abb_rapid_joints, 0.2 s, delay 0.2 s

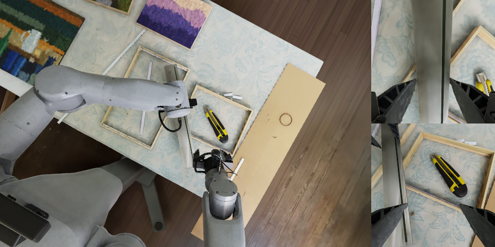R joints -12 11 -18 -126 76 35 1, 314 -295 115, 41 25 -87, 45 -89 -5, 82. L joints 20 -91 -1 -65 -163 -17 83, 402 -110 77, 1 0 -100, 65 -76 0, 54. Camera 323 -180 960, 5 2 -100, 48 -87 0
T_ROB_R: MoveAbsJ [-12.4,11.5,-18.4,-125.9,75.7,34.9,0.5], vmax, fine, tool0;
T_ROB_R: g_MoveTo 81.8;
T_ROB_L: MoveAbsJ [20.1,-91.1,-1.4,-65.5,-162.8,-17.5,83.0], vmax, fine, tool0;
T_ROB_L: g_MoveTo 54.4;

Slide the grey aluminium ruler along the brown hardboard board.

T_ROB_R: MoveAbsJ [-13.0,4.4,-20.3,-129.5,75.0,31.5,-5.0], vmax, fine, tool0;
T_ROB_R: g_MoveTo 82.1;
T_ROB_L: g_MoveTo 13.1;
